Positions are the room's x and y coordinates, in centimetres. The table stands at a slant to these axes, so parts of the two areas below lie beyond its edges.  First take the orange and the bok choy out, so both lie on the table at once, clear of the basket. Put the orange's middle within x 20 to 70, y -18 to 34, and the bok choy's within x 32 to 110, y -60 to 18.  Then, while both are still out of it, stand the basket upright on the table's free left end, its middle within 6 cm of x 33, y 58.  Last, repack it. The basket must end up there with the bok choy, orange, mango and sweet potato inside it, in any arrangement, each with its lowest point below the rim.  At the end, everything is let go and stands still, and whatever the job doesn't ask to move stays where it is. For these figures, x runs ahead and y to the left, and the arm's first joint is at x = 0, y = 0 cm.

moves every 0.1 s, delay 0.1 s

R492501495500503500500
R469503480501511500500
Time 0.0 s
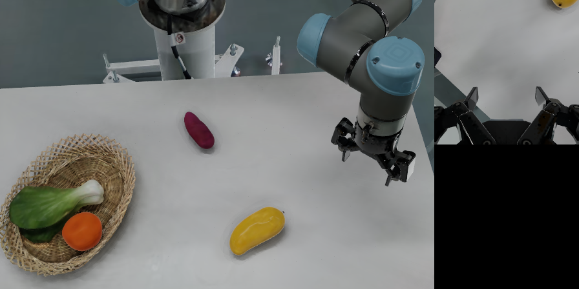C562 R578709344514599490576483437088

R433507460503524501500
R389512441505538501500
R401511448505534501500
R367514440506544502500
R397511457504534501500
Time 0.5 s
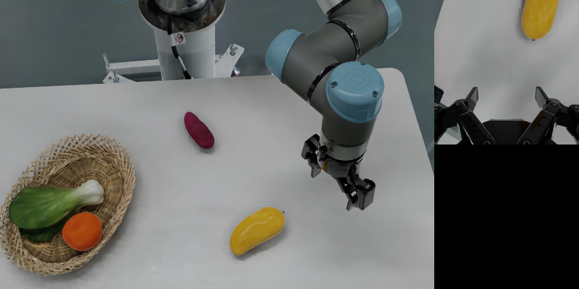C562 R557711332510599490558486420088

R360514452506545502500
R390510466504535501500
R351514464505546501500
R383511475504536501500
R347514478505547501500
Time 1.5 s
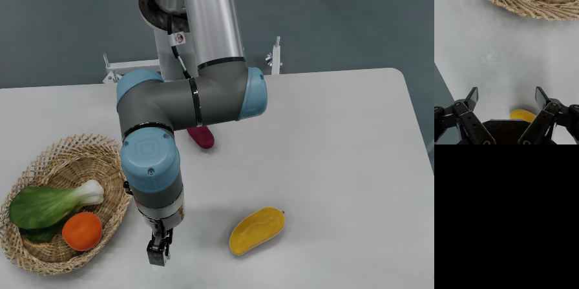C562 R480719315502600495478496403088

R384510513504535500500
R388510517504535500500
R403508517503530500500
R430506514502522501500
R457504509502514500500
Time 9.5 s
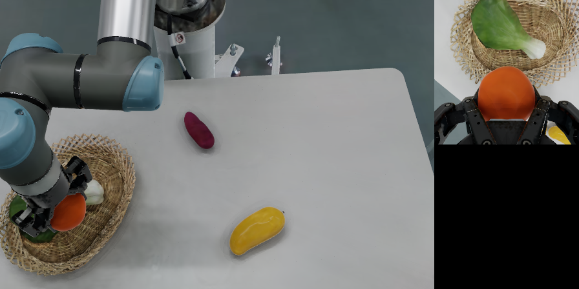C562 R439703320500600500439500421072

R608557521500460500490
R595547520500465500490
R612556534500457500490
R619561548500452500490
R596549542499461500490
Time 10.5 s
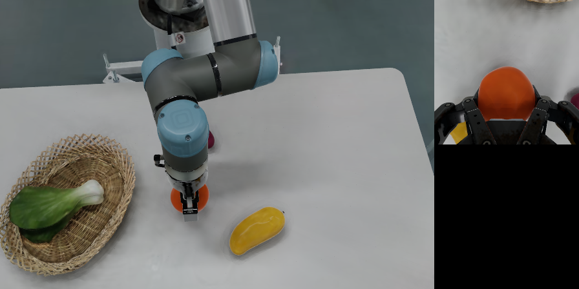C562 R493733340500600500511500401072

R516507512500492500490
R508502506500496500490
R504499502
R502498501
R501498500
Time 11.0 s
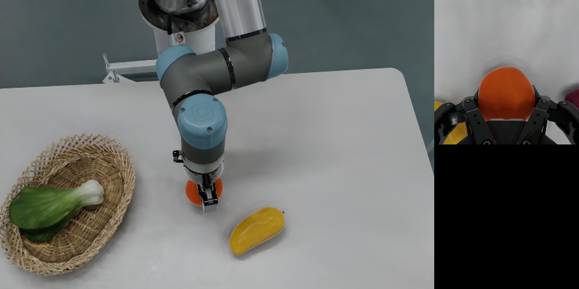C562 R499737345500600501520501402071

R501498500
R501498500
R501498499
R501498499
R501498499
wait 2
R500503499
R500507499
R500509500
R500510500
R499509501500500500517
R499507501500500500517
R499505501500500500517
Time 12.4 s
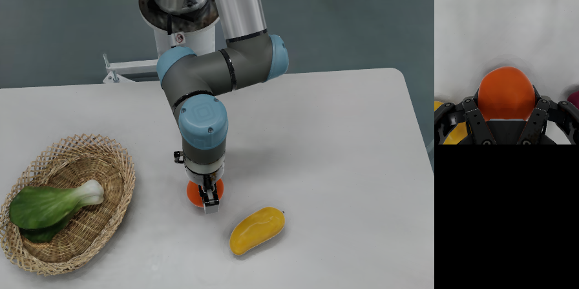C562 R499737344500600500521500402072

R499504501500500500517
R499504501500500500517
R499503501
R499503501
R499502501
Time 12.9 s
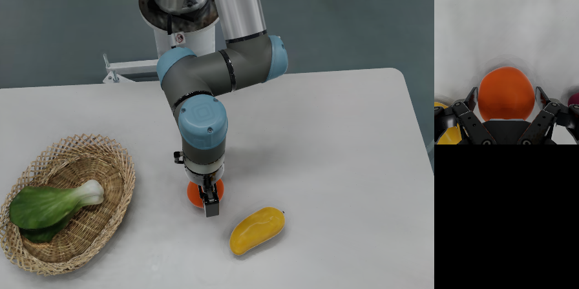C562 R499738344500600499521499402088

R500502501
R500502501
R500502501
R499502501
R499502501
R499496501
R500489501
R500483500
R500477500
R500475499
R500474499
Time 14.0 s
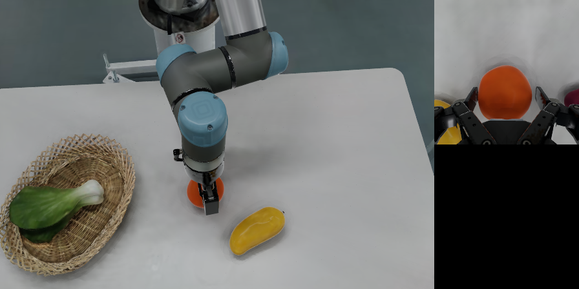C562 R499736345500600500521500402088

R500474499
R500474499
R500476500500500500486
R500479500500500500486
R500485500500500500486
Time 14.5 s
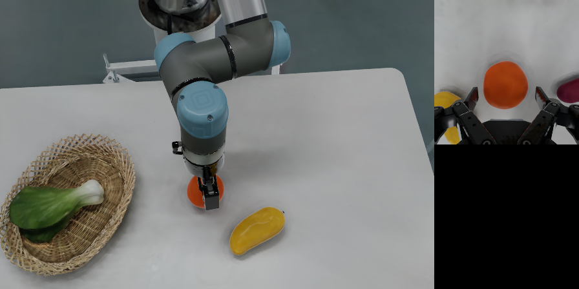C562 R499729345500600500521500402088

R500490500
R500494499500500500493
R500496499
R500497499
hold
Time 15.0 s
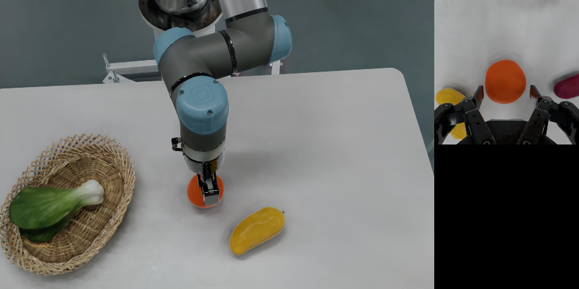C562 R499726345500600500521500402074

hold
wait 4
R493501498
R474500493500497500500
R446498486500494500500
R415497481500491500500
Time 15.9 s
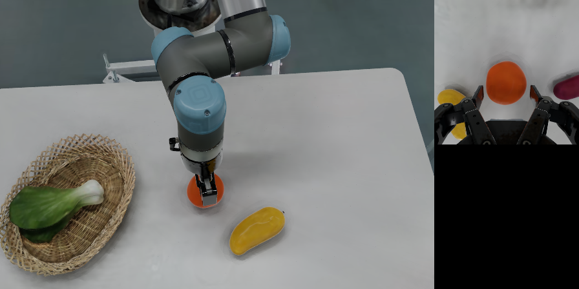C562 R497725344500600500522500402074

R386497480501488500500
R364496483501485500500
R390498489501488500500
R385498495500488500500
R387498501500488500500
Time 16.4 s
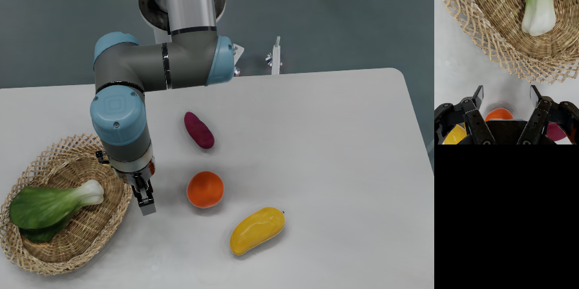C562 R466723338500600500533500406074

R392498505500489500500
R410498507500491500500
R437500507501494500500
R462501505501496500500
R480502503
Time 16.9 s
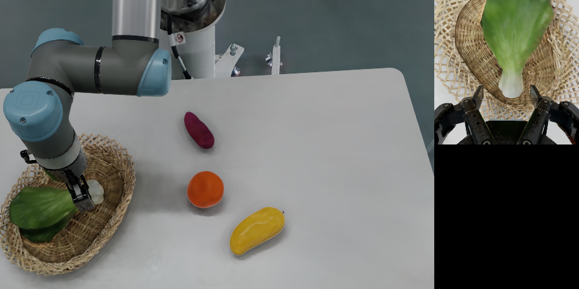C562 R437722339500600500543500410074

R491502502
R496502501
R499502501
R500502500
R500502500
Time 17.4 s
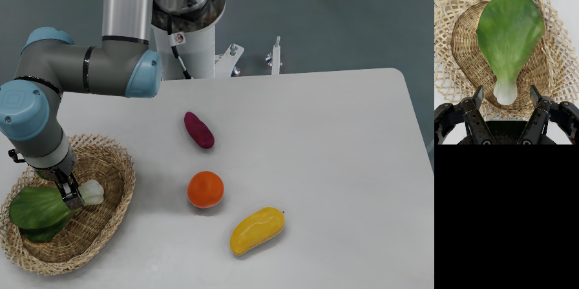C562 R434722340500600500544500410074

R500502500
R500503501
R500503501
R500503501
R500502501
R500502501
hold
R500508500
R500514500
R500519500
R500522500
R500524500
R500525500
R500525500
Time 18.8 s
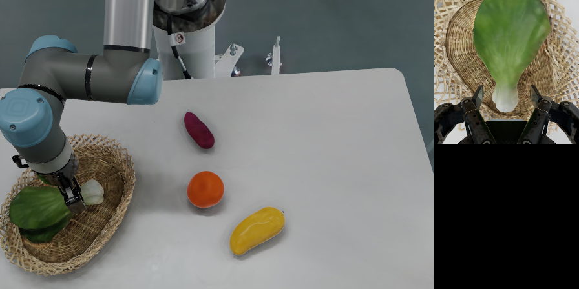C562 R433727340500600500544500410074

R500525501
R501521501
R501518501
R501515500
R501512500
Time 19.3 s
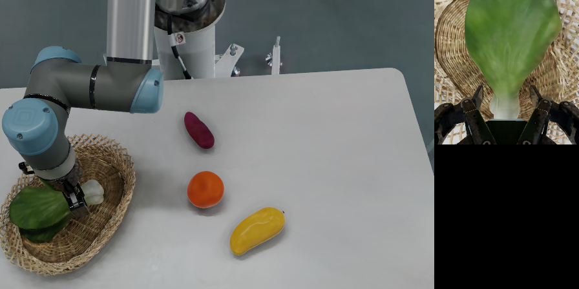C562 R433734340500600500544500410074

R500510500
R500507500500500500460
R500505500500500500460
R501503500500500500460
hold
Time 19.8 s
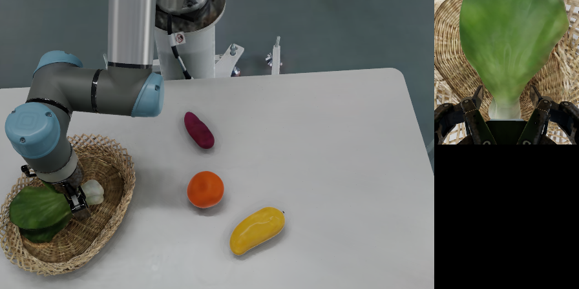C562 R433737340500600500544500410070

R501501500500500500460
R501500500500500500460
R501500500500500500460
R500500500500500500460
R500500500500500500460
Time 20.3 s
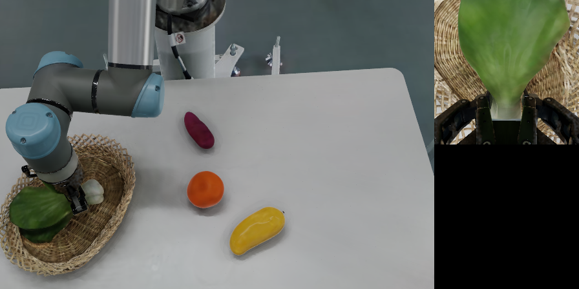C562 R434737340500600500544500410044

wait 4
R500494500
R500488500
R500482500
R500476499
R500473499
R500472499
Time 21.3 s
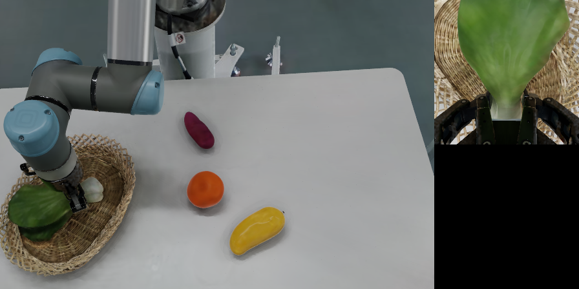C562 R434734340500600501544501410044

R500472499
R500472499
R500477499
R500476499
R500476499
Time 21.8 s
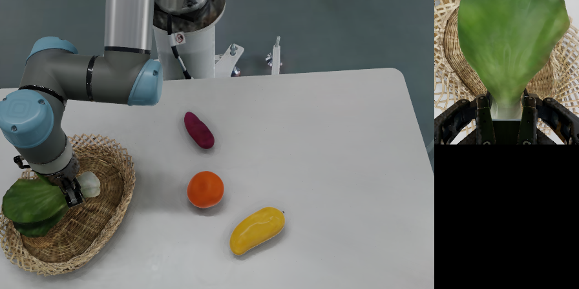C562 R434727340500600501544501410044

R500475499
R500473499
R500473499
R500472499
R500472499
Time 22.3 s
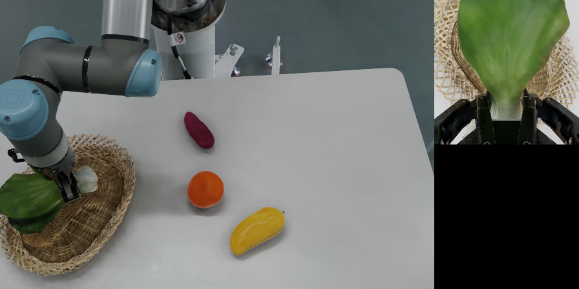C562 R434720340500600501544501410044

R500473500
R500479500
R500485500
R499491499
R499494499
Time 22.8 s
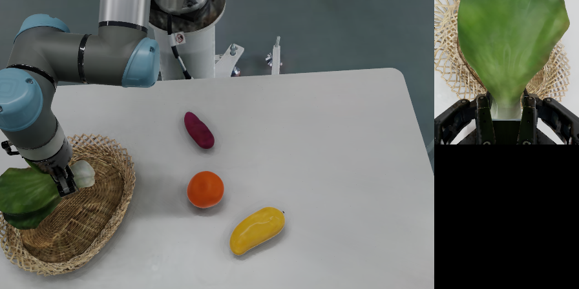C562 R434714340500600501544501410044

R499496499
R500498499
R500498500
hold
hold
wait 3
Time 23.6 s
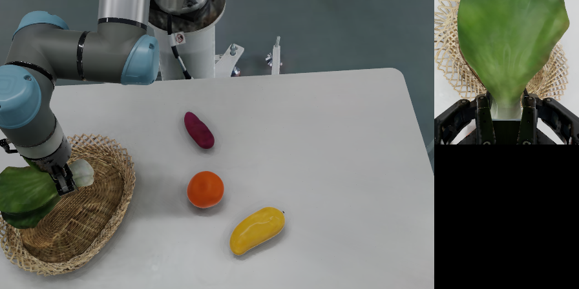C562 R434713340500600500544500410044

hold
R491502510500502500490
R471504538500508500490
R448507577500516500490
R430511618500523500490
R441510604500520500490
R442514621500523500490
R451516621500523500490
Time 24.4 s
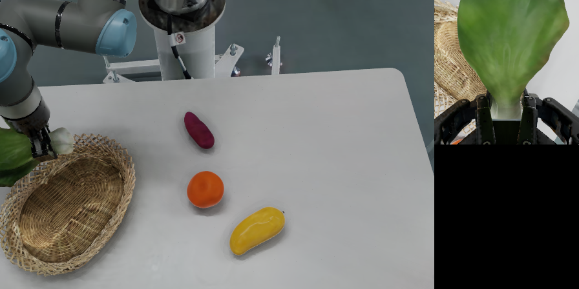C562 R421714359500600500532500405044

R464513596500518500490
R474511580500515500490
R485508551500509500490
R492505531500505500490
R496503516
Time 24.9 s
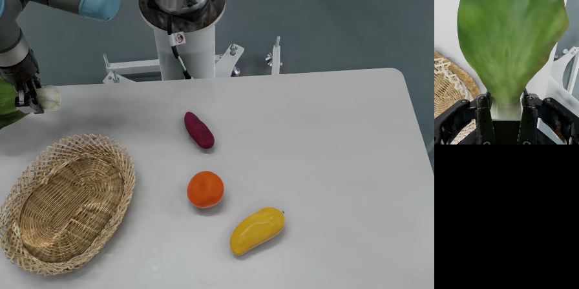C562 R409718389500600500512500401044

R498501508
R499501503
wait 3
R499506500
R499512500
R500518500
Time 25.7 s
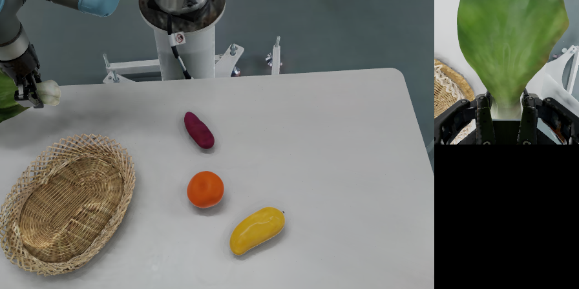C562 R408719392500600500511500401044

R500523501
R500525501
R500526501
R500526500
R500526500
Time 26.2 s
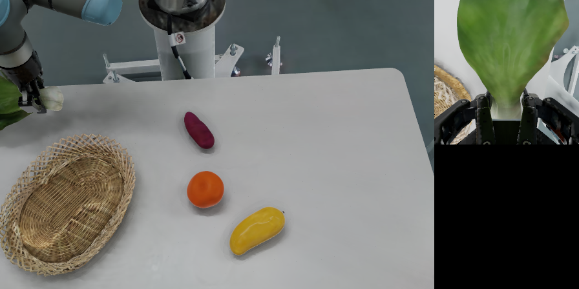C562 R408725392500600500511500401044

R500521500
R500521500
R500522501
R500524501
R500525501
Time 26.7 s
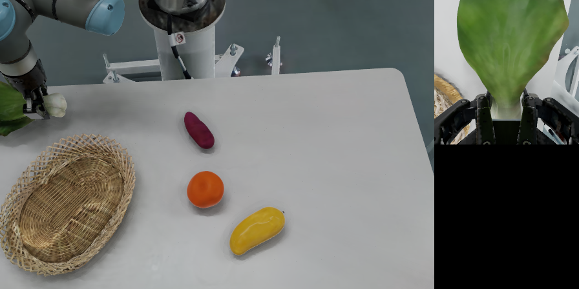C562 R408732392500600500511500401044

R500526500
R500520500
R500516500
R501512500
R501508501500500500517
